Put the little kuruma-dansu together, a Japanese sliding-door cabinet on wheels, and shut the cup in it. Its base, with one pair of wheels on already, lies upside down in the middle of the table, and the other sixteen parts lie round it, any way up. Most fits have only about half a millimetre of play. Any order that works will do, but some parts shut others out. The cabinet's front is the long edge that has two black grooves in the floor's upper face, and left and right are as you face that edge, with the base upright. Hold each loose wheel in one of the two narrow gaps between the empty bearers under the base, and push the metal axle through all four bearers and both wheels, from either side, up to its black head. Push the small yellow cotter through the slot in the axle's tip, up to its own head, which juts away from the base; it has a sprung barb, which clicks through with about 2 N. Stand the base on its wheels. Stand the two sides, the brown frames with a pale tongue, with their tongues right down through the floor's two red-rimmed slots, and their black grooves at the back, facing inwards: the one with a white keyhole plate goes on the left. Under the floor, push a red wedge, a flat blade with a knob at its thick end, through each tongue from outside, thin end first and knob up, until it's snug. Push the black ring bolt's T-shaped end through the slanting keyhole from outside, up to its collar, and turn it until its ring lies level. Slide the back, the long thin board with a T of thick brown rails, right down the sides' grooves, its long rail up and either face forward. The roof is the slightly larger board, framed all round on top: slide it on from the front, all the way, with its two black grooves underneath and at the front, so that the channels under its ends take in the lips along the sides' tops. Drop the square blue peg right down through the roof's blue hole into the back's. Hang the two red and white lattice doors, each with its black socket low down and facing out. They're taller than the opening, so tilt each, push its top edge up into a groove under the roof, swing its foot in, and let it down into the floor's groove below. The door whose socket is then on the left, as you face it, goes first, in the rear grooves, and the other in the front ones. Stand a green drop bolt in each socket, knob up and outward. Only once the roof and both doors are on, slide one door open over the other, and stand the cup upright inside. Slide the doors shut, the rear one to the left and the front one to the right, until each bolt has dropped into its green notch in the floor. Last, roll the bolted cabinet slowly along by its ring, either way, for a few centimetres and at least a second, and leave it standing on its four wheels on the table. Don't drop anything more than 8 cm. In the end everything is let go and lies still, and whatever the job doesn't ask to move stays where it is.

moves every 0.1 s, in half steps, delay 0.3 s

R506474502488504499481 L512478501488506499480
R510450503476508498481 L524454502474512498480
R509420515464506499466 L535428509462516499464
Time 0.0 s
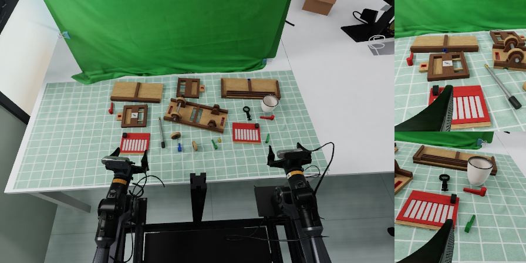C561 R588700342503536593599484503100 L442698338509527596600500490100

R502408522456504501474 L539416515454518498473
R495408540454498504461 L538416525450514502462
R488412549453492506473 L538420531450510504474
R481422563459482511465 L535428541451500508465
R477426568463476513477 L526432548455492513477
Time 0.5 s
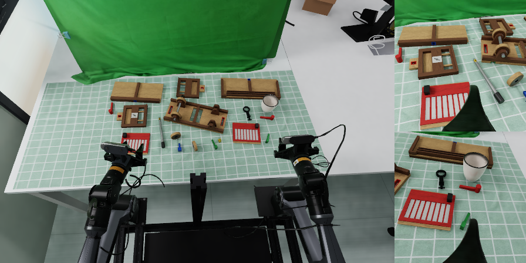C561 R589684345507556582599484503043 L448684341518550585598497481042

R479442565471476512483 L520444550463486513482
R483452559479478512494 L521454546469486514493
R491476535487486507500 L514476527479490508500
R495490518494492504500 L503490512490494505500
R498498506 L500500504496496504500
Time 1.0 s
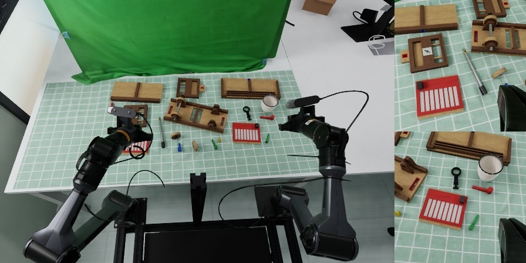C561 R586670357494574567598493517000 L454671349514573567598498482000

R500498504
R500498504 L500496502
R502498504 L498494502
L498496500
hold
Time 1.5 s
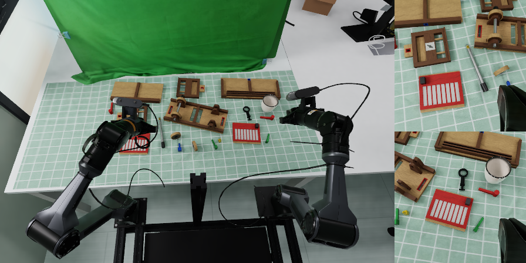C561 R585668360489576564598496521000 L456669352509578562599500485000

hold
hold
hold
R502492526504500500500 L506492527502502498500
R502484552506500500500 L512486553504502498500
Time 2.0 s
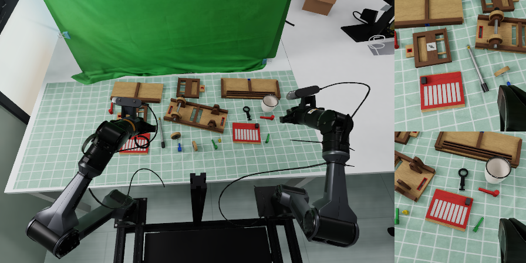C561 R585667360489576564598496522000 L455669352509578562599500486000

R503476589510500503500 L511480589508504497500
R503470613516500503500 L511476613512506495500
R503472623518500503500 L501476622516504495500
R502478625518502503500 L490478624516504495500
R500480608516500501500 L482478607516502495500
R499484594516500501500 L479480591516500495500
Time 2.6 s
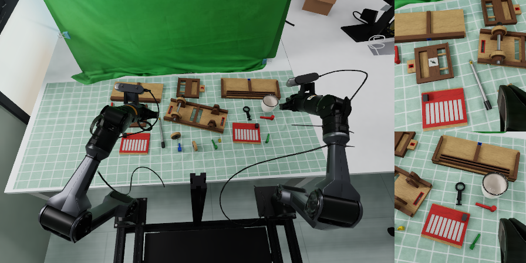C561 R586665377487574566598497522000 L456667369509576564599501485000

R498488558512500501500 L488486555512500497500
R496490528508500501500 L496490530508500497500
R495490510 L501492512506500496500
R496490506 L501492508
R498490506 L502492506
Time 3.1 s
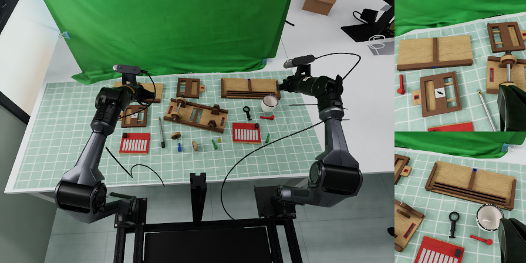C561 R587664392486570570598497522000 L452665384509572569599501485000

R498492506 L502494506
R498494504 L502496504
R498496504
hold
hold
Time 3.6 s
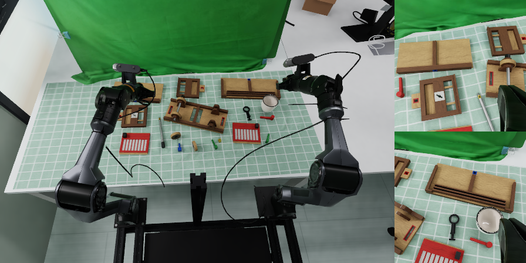C561 R586663393486569571598497522000 L452664385510570570599500485000

hold
hold
hold
hold
hold
hold
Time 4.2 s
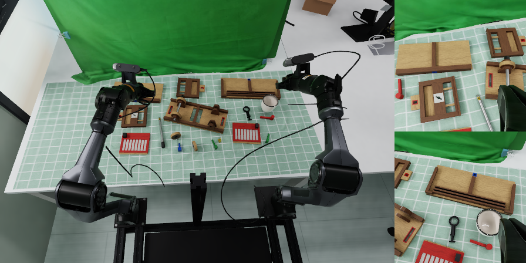C561 R586663394486569572597497522000 L453664385510570571599500485000

R475502490500494500500 L521500488500508500500
R449504482500484500500 L544502473500514500500
R420510468500476500500 L570504453500524500500
R405512455500470500500 L585504438502530500500
R398512444500466500500 L588506429502534500500
R396512438500464500500 L586508422502536500500
R401514432500464498500 L578510420502536500500
R407516431500466498500 L575510418500536500500
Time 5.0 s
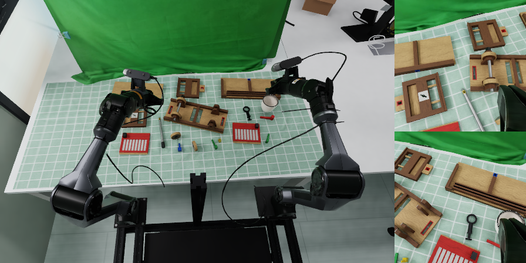C561 R570664388475569568593497537000 L465666376522570568595500470000

R425514436500470500500 L562508425500532500500
R438514443500474500500 L551508434500528500500
R465508463500484500500 L529506458500518500500
R484506479502492500500 L516502477500508500500
R497502490 L507498490
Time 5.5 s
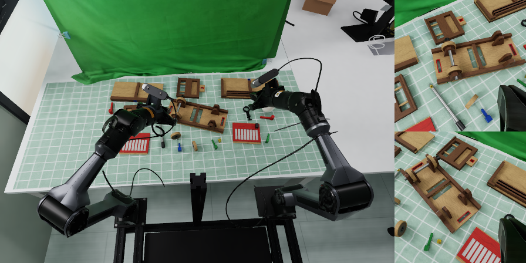C561 R553667376460569561582497557000 L479668362536570562586500450000

R501502492 L502496494
R500502494 L500496496
R500502494
R500502496
hold
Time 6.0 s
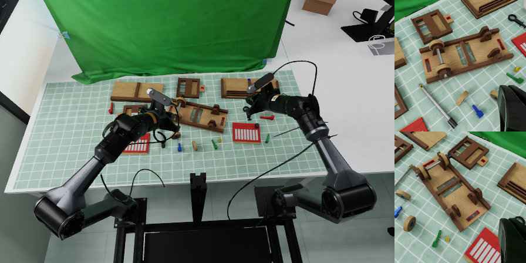C561 R550667373457568559580497560000 L482669358539570559584500445000

hold
hold
hold
L495532510495510514514
L492562519488520525508
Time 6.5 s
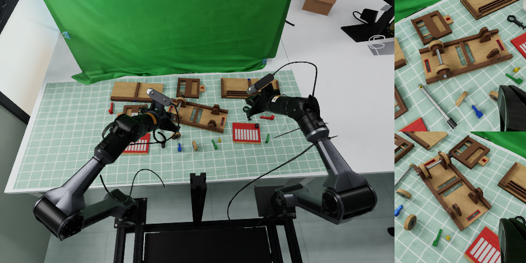C561 R550667373457568559579497561000 L482669358540570560584500445000

L488594527483532535511
L486612527477538536506
L484614523476542530511
L483612519476544524508
L483606517477546516511
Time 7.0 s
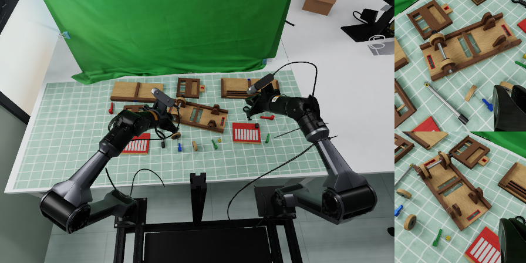C561 R550667373457568559579497561000 L480679362535579550574509434014

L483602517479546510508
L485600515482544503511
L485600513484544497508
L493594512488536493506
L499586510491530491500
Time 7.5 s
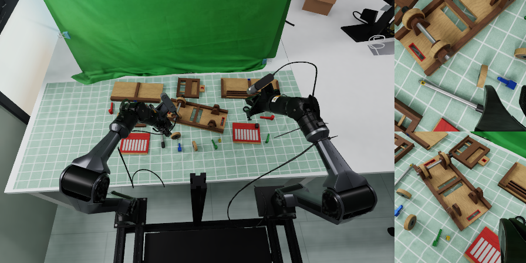C561 R550667373457568559579497561000 L475700366537589528549507413032

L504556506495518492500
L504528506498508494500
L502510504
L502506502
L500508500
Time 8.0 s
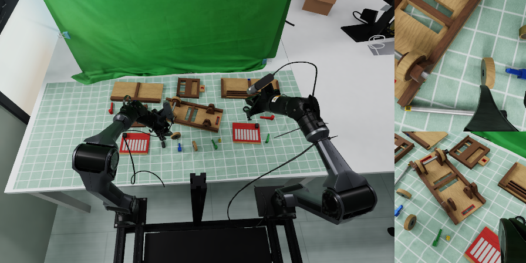C561 R550667373457568559579497561000 L474714368544589515532501405037

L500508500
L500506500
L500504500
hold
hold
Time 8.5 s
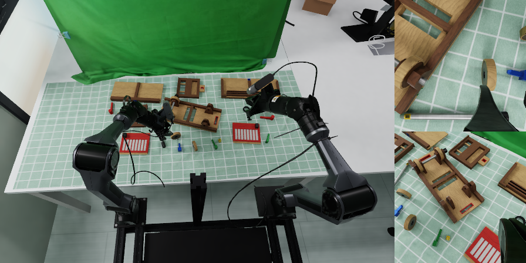C561 R550667373457568559579497561000 L474714368545588515532500405037

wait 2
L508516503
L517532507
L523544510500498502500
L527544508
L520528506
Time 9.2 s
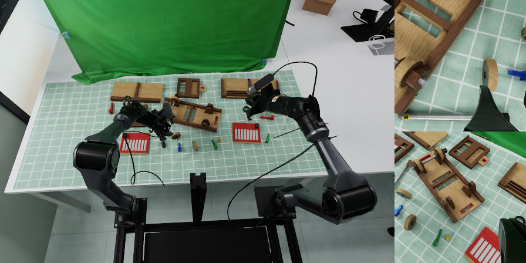C561 R550667373457568559579497561000 L474716369545588515532500405037

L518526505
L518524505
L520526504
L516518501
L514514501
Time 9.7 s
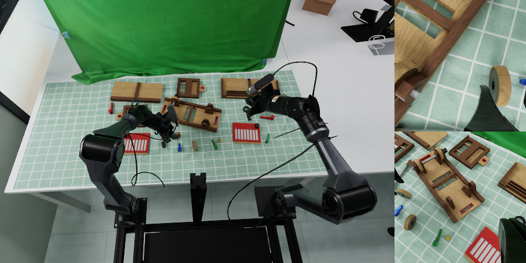C561 R550667373457568559579497561000 L478724370544589516534500406037

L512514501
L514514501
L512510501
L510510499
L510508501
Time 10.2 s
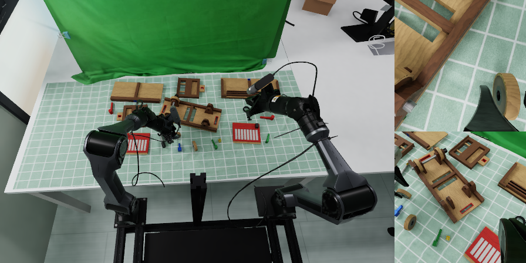C561 R550667373457568559579497561000 L480728371544589516534500406037

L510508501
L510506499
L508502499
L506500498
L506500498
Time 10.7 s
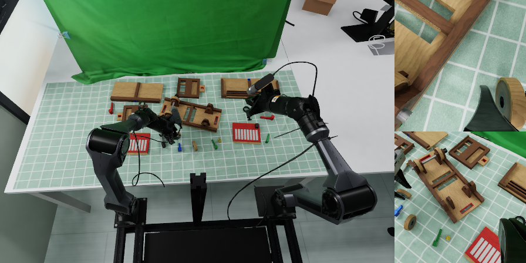C561 R550667373457568559579497561000 L481730372544589516534500406037

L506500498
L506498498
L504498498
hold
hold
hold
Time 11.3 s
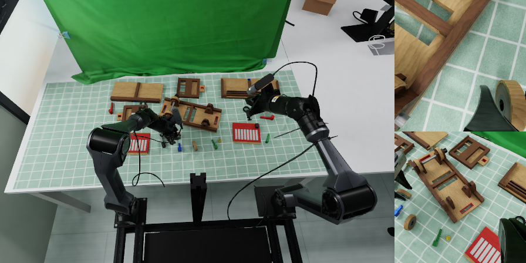C561 R550667373457568559579497561000 L482731371544589515533500406037

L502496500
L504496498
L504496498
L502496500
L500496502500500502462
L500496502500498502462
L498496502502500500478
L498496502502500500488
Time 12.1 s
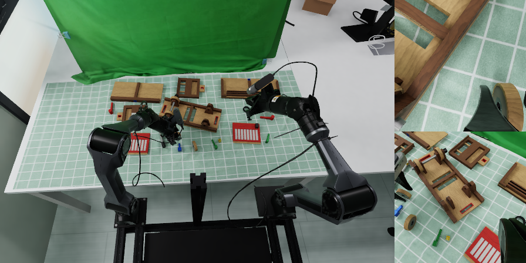C561 R550667373457568559579497561000 L482731371544589515533500406030

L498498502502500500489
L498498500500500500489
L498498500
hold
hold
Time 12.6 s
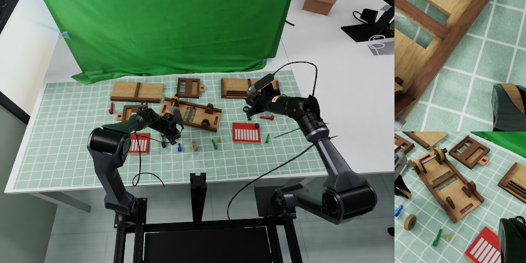C561 R550667373457568559579497561000 L482730371544589515533500406012

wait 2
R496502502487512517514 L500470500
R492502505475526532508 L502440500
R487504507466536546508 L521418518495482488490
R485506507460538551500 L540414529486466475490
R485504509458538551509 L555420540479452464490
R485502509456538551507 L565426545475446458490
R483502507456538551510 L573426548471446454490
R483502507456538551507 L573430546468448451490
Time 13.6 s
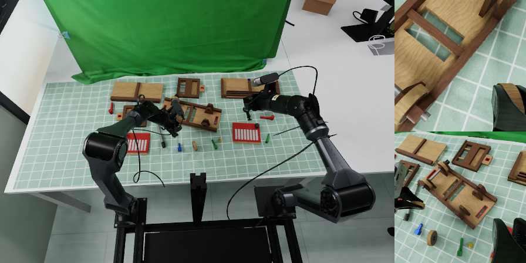C561 R548667374452566557587530539015 L486716377548585521547495412012

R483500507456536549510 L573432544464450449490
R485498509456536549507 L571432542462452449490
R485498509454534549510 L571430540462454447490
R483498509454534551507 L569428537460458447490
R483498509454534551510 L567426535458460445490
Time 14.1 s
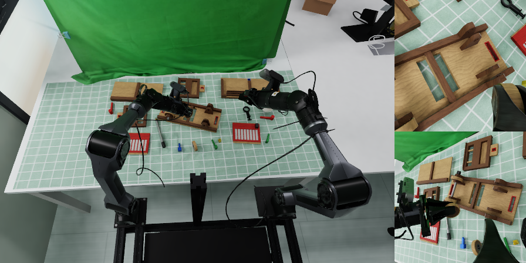C561 R546667376445564554578562505030 L498702387562573528568467435012

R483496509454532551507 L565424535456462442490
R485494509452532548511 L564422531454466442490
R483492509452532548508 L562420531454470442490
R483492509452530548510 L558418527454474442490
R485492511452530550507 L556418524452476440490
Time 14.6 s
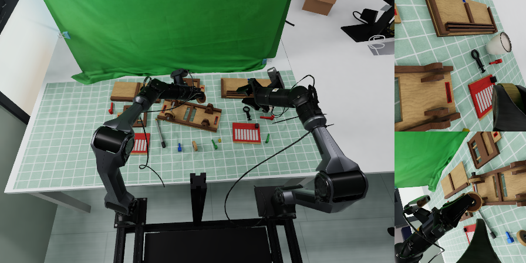C561 R544666379437559551545581462049 L511685397577553535563427473012

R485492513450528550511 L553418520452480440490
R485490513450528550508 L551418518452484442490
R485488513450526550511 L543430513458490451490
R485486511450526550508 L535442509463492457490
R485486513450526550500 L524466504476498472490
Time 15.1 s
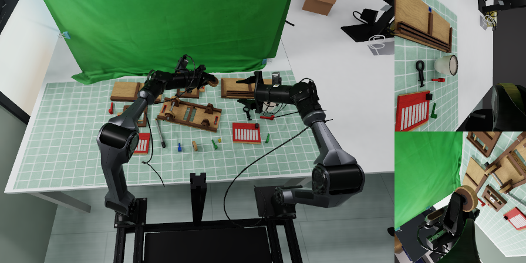C561 R542664382431553550508574433064 L521669403586534538535406505012

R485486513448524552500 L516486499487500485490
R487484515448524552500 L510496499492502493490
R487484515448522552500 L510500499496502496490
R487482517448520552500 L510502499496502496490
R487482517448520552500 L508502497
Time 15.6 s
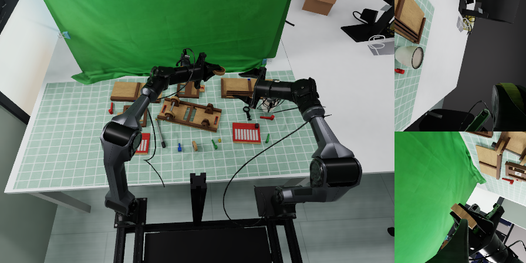C561 R541661386426544551470545416073 L525660405589522539514404523012

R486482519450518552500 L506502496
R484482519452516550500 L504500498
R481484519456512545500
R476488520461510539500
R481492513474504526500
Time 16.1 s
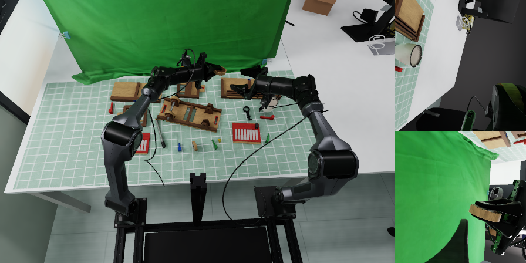C561 R539658391421534552444497417073 L526660405590521538512404525012

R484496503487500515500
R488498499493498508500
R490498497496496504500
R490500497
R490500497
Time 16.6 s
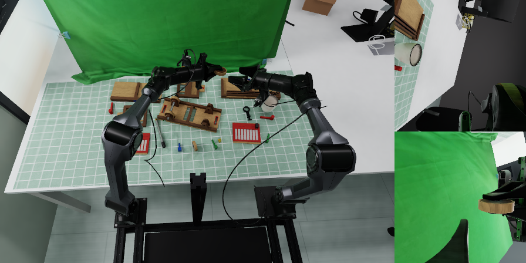C561 R538656394420529553441475423073 L526660405590521538512404525012

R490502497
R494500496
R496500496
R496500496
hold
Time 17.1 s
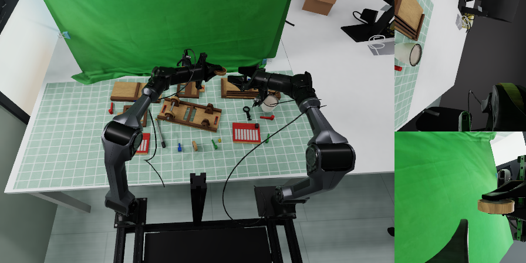C561 R537656394420529552441474423073 L526660405590521538512404525012

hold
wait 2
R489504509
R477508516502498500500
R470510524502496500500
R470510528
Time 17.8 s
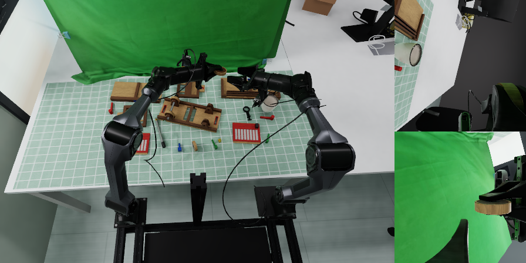C561 R536656394419529551443473423073 L526660405590521538512404525012

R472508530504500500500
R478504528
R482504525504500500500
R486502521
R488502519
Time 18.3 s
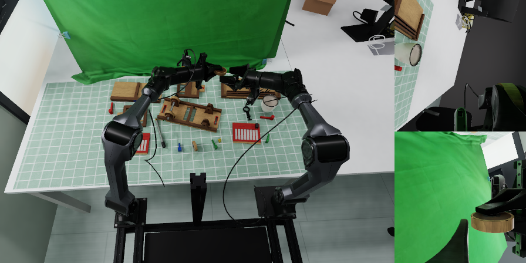C561 R529659397416529546447472420073 L526660405590521538512404525012

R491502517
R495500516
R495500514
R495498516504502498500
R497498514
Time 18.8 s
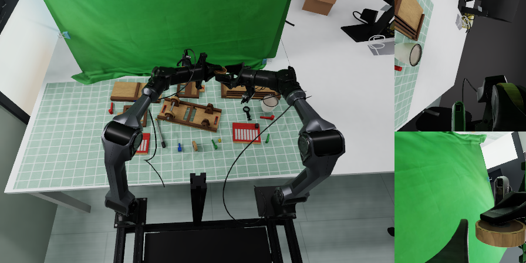C561 R526660400415528545448472420073 L526660405590521538512404525012

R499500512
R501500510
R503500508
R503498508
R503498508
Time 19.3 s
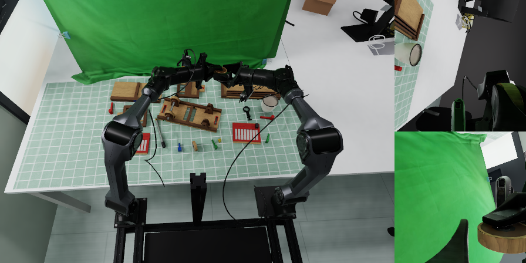C561 R524661401415528545448472419073 L526660405590521538512404525012

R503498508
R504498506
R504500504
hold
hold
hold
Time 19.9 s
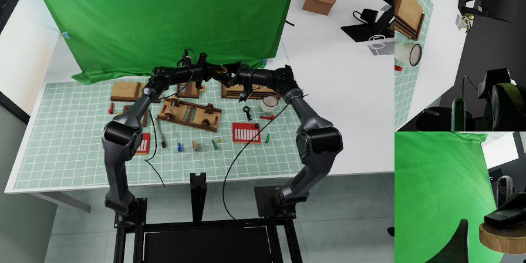C561 R524660401416528546448473419073 L526660405590521538512404525012

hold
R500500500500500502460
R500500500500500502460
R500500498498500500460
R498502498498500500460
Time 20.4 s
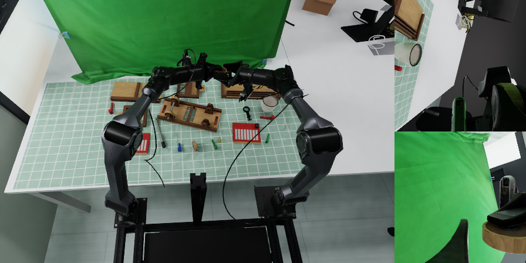C561 R525660402416528546447474419059 L526660405590521538512404525012

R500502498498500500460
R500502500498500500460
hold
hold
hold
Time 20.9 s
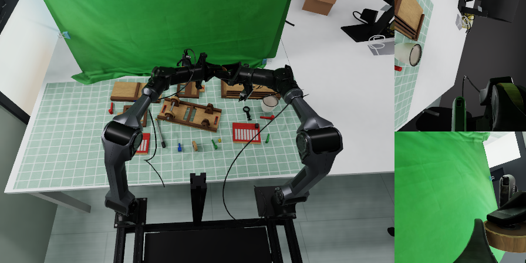C561 R525660402416528546447474419047 L526660405590521538512404525012

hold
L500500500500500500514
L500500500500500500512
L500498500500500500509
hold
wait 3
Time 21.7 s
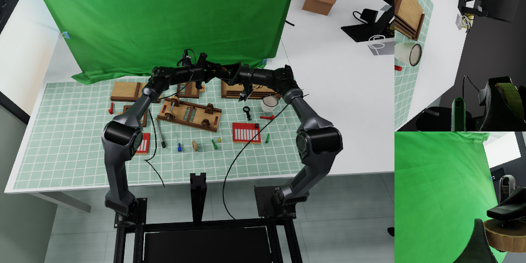C561 R525661402416528546447473420047 L526660405590521538512404525023

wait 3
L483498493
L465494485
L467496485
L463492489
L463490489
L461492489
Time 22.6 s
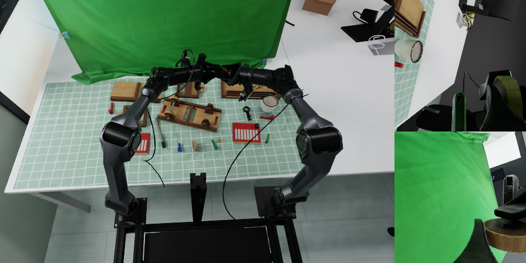C561 R525661402416528546447473420047 L524660403591521537513404525023

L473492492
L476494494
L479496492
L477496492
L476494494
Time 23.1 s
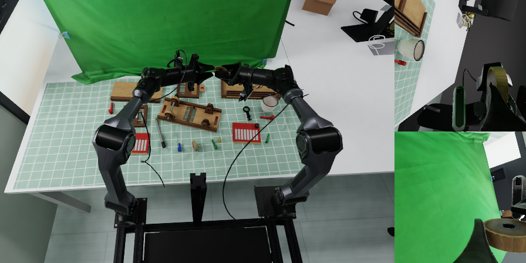C561 R525660402416528546447473420047 L518658401591521537513404525023

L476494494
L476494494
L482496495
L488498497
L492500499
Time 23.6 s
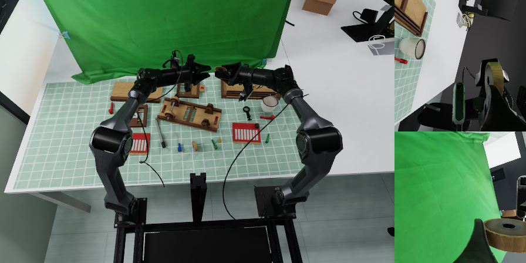C561 R525660402416528546447473420047 L515657400591521537513404525023

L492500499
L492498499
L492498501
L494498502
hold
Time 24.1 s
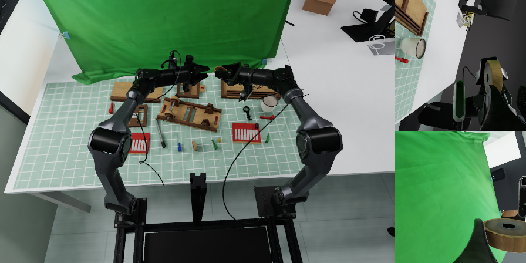C561 R525660402416528546447473420047 L514657399591521537513404525023

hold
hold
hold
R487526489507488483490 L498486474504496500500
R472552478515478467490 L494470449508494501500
